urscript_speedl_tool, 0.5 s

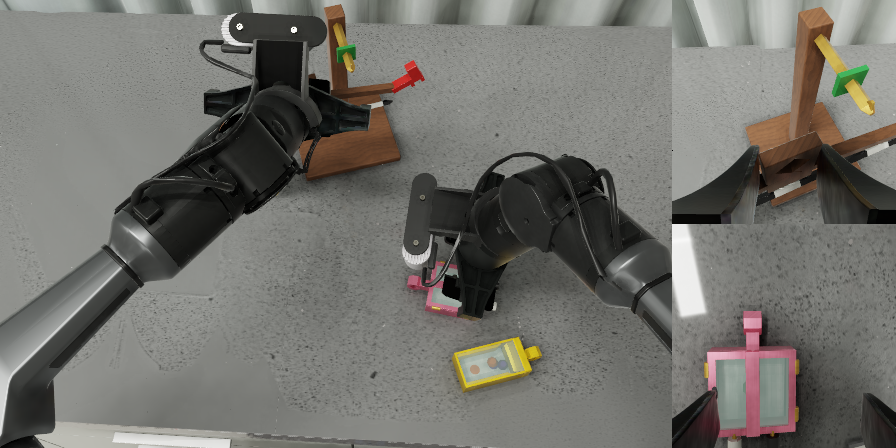R 111 642 295, -18 96 20, 23 -15 96, 72. L -58 506 418, 11 62 77, 99 0 -14, 29. Camera 715, -4 88 47, 100 4 0

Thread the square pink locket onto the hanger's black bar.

speedl(in_tool([-0.002, 0.000, 0.000, 0.00, -0.01, 0.01]), a=5) # right
rq_move(69) # right
speedl(in_tool([0.000, 0.000, 0.000, 0.00, 0.00, 0.00]), a=5) # left
rq_move(255) # left
